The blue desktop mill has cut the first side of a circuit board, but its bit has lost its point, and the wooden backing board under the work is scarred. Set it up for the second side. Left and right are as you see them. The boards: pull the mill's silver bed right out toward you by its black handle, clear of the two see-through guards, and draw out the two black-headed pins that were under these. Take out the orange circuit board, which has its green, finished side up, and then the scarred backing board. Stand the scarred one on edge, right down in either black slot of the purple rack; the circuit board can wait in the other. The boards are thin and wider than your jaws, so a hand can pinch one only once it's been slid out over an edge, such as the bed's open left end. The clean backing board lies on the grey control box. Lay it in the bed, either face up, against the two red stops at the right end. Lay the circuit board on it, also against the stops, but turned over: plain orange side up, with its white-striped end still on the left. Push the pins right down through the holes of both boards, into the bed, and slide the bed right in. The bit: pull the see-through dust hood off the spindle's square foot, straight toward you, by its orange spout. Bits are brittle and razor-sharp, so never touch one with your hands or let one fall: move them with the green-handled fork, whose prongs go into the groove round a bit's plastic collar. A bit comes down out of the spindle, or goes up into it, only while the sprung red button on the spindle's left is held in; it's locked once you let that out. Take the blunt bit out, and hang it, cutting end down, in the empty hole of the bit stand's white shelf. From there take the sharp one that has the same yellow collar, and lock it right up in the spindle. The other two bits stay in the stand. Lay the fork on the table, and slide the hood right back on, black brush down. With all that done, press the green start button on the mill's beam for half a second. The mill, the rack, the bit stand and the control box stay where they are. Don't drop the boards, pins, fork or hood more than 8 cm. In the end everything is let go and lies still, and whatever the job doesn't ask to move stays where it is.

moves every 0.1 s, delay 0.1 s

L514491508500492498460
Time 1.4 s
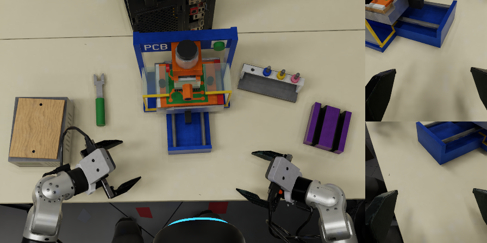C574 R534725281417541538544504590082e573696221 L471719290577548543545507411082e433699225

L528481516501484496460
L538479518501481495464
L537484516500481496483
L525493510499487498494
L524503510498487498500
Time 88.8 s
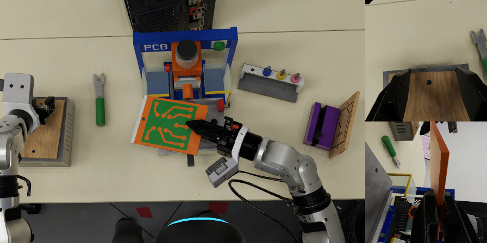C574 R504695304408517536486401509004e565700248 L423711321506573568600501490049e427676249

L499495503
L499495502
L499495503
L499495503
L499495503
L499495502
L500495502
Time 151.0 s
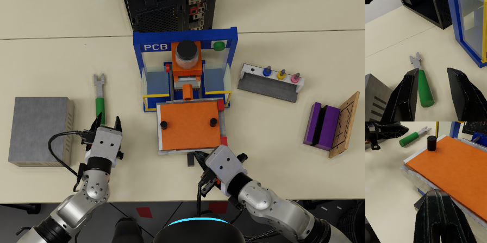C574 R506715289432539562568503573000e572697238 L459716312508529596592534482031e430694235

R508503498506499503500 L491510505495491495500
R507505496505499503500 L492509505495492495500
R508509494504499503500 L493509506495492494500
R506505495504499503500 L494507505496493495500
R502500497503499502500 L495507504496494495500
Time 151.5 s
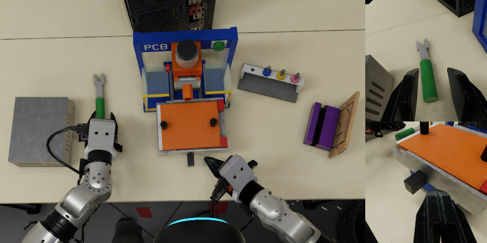C574 R512721287431533565569501573000e574696228 L455721315495537593597524496031e433697238

R499497498 L496506503497495496500
R498496498 L496505503497495496500
R498497498 L496505504497495496500
R498497498 L497505504497495496500
R498497498 L497505503497496496500
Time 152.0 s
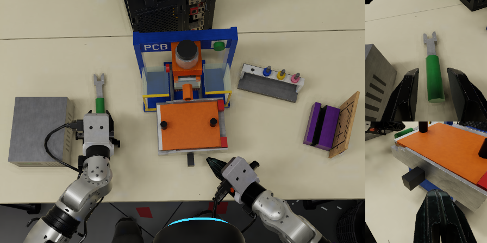C574 R513722287431531565569501573000e574696227 L452723317489542590598517504031e434699239

R498497498 L500503502498498497500
R497497498
R498497498 L503500500
R498497498 L503500500
R498497498 L503499500
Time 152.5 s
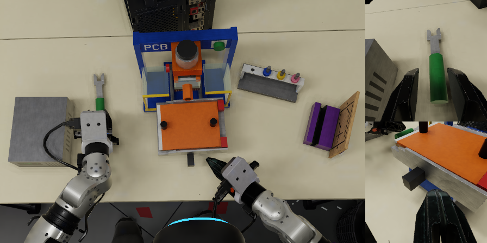C574 R513722287431531565568501573000e574696227 L451725318487545588599515507031e435699240

R498498498 L503500500
R498498498 L504500500
R498498498 L504500500
R498498498 L504499500
R498498498 L504499500
R498498498 L504499500
R498498498 L503499500
R498498499 L504499500
R499498499 L504499500
L503499500
L503499500
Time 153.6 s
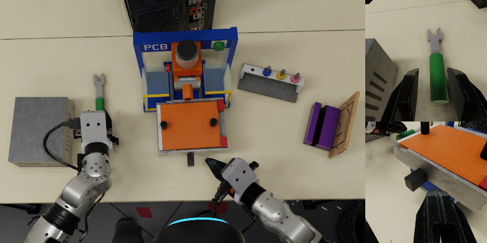C574 R512721287430531565568501573000e574696227 L451725318487545588599515507031e435699240

L503499500
L504499500
L503499500
L503499500
L503499500
L503499500
L503500500
L503499500
L502500500
L502499500
R499500508500499500500 L502506505
R498501516 L502513510
R499502525 L499519514
R500505527 L497520514501500502500
R503503534 L498513509
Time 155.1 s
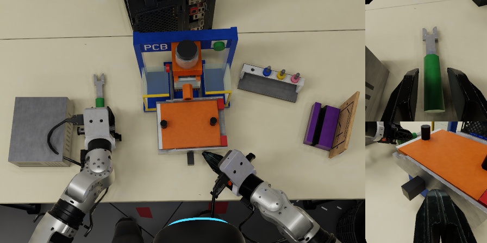C574 R510721291427530562565501576000e573697232 L452729321488545589599513506031e437701242

R504503535499503499500 L499507504
R504503535499503499500 L500501501500500501469
R504503536499504499500 L502500501500500500469
R504503534500503499500 L502500500500500500480
R504503532500503499500 L502500500501501500480
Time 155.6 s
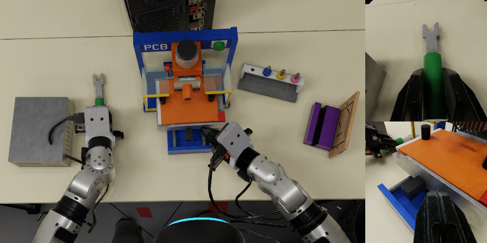C574 R510721303427530562565501576000e569699241 L451731322487544589599515507020e439702243

R504503527500503499500 L502500500501501500480
R504500524500503499500 L501500500
R504499522501503499500 L502490499
R504499522501503499500 L503479499500499500490
R504498517501503498500 L514480489500493500490
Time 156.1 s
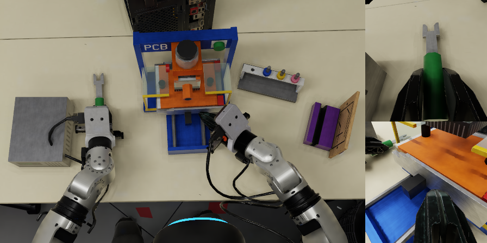C574 R509722313427531561565504576000e565699249 L451730322487544589599515507020e439703243

R506496515502504498500 L525488481500487500490
R507493514504505498500 L532495475500484500490
R507493514504505499500 L531499472500483501490
R507493515504505499500 L519499481500490502490
R508493507504505499500 L511504489501494502490
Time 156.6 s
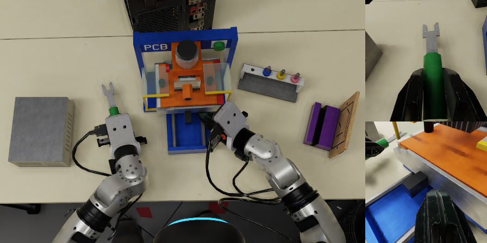C574 R508723313426532559563505577000e565699249 L462726314470545584595514527020e446708244

R508492499504505498500 L507510492501496502490
R508492493504505498500 L507515495
R501492486 L504515497
R498494490 L504510499
R499494498 L504505499
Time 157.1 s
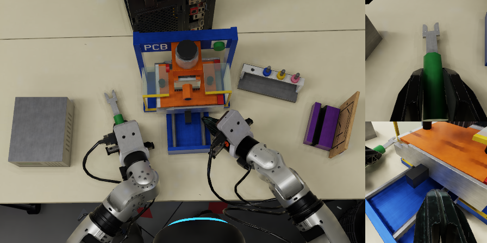C574 R511723309429532563567501574000e567699246 L464730312464544582593515533020e450710242

R500495503 L505502499
R501497503 L505501499
R501497503 L504501499500502500516
R501497503 L504501499500502500516
R501497503 L504501499500502500513
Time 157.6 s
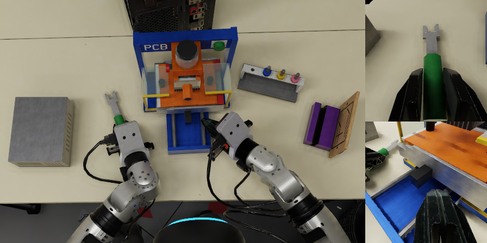C574 R510722309429531563567501574000e567699245 L464731312464543582593515533028e451711242

R501497503 L505501498
R501497503 L504501498
R500498502 L504501498
R500498501 L505501499
L505500499
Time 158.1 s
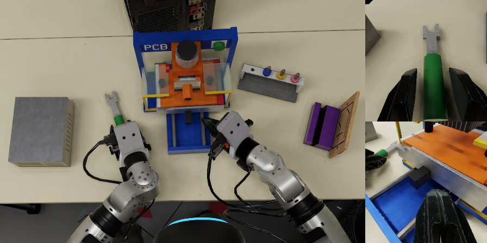C574 R511722309430531564567500574000e567699245 L463731312464544582593515533035e450710242

L505500499
L506494495
L507490493
L508488492
L506493494
L506494494
L505494494
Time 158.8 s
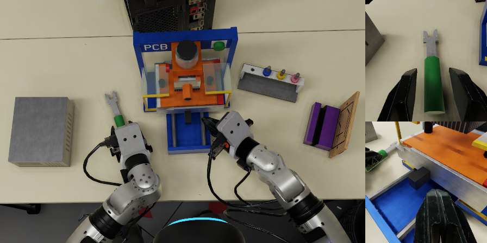C574 R511722309430531564567500574000e568699245 L465727310464543583593515533035e450710242

L506493494e506504496
L506494494e507504495
L504493495
L504492496
L505496497
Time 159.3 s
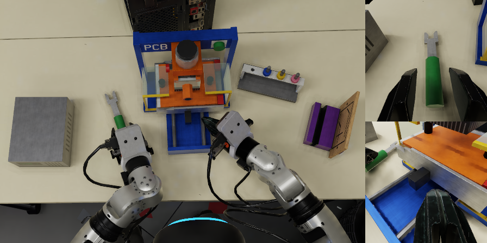C574 R511721309430531564567500574000e568699245 L465724308464543583593515533035e451711241

L505499497
L505501498
L505501498
L505501498
L505501498
L505501498
L505501498
L505501498
L504501499
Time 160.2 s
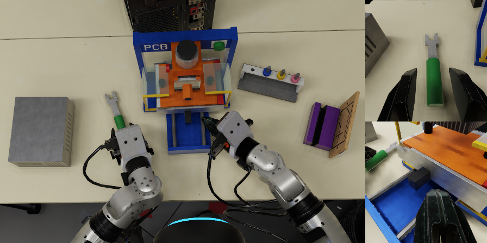C574 R511721309430531564567500574000e568699245 L466723308464543583593515532035e451711241

L503501499
L502501499
hold
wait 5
R505498492 L502496501504505505507
R509495483 L504493501507510510507
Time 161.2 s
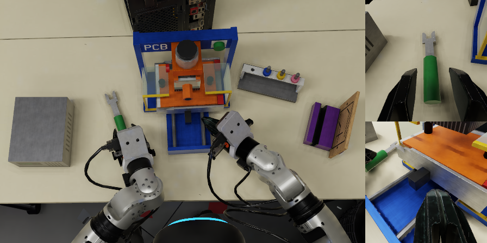C574 R511721309430531564567500574000e568699244 L467723307466543583594516531036e451711240

R514493478499503502534 L506490502510514514500
R516490479499506503534 L508489502510515514500
R520490483498511504523 L508489502510515514500
R522489485498514505505 L508490501511515514500
R514493491498510504500 L508490501511515514500
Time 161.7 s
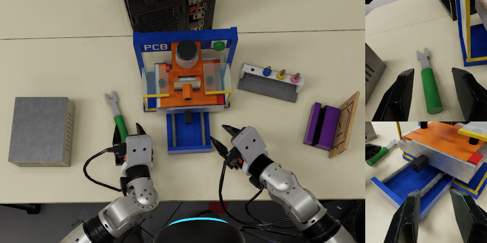C574 R519719301436531570574504567032e573696235 L469720308477526594594532514041e445708239

R506496496500505502500 L508490501511515514500
L507491501510515515500
R501502498 L508490502511514516500
R501502499 L508491502511514516500
R501502498 L509492501510513516500
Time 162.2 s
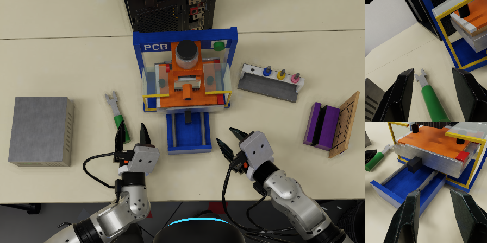C574 R521717300439530574578506562033e574695232 L472716308496508600586551499041e438703239

R501503498 L507492501510513516500
R501503498 L508491501510514516500
R501503499 L507491502511514516500
R500503498 L507490502511514516500
R500503498 L507490502510514517500
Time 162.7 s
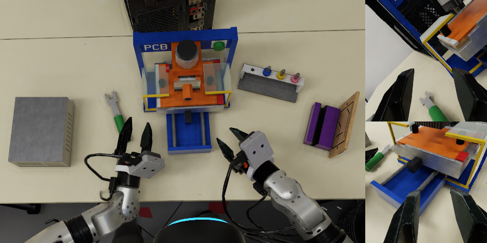C574 R521717300439530574578506562033e574695232 L476712309518495598571570490041e434698241

R500503498 L508490501510514517500
R500503498 L509490502510513517500
R500503498 L510491502510513517500
R500503498 L510490503510512518500
R500503498 L511490504509511519500
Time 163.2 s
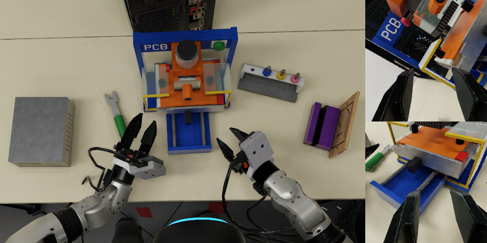C574 R521717300440530574578506562033e574695232 L481708309541489591549586488041e432693245

R500503498 L514490506509509520500
R500502498 L516490507509508521500
R500502499 L519489508508505520500
L517490509507502519500
L514491510506499516500
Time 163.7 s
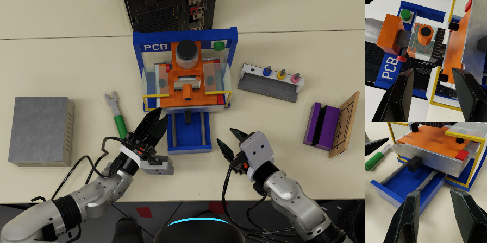C574 R521717300440530574578506562033e574695231 L490703311557494582521597493041e432689250

L507494508504499510500
L505494507504499507500
L505493507504499507500
L506491507504499507500
L505492507504499507500
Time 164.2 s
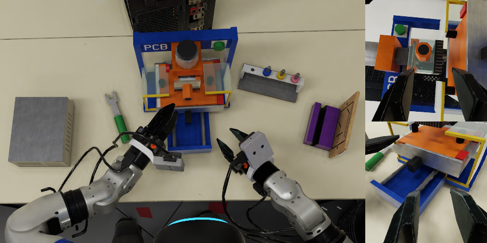C574 R521717300440530574578506562033e574695231 L496702312559499581507600496041e434688254

L504493507504499506500
L504493507504499506500
L504492507504498506500
L502492507503498504500
L500493506503498502500
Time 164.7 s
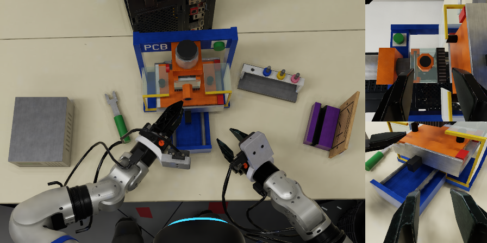C574 R521717300440530574579506562033e574695231 L499701313559503580498600498041e435688257

L497494505503499501500
L497494505503499501500
L497493505
L496493506503498500500
L496493506503498500500
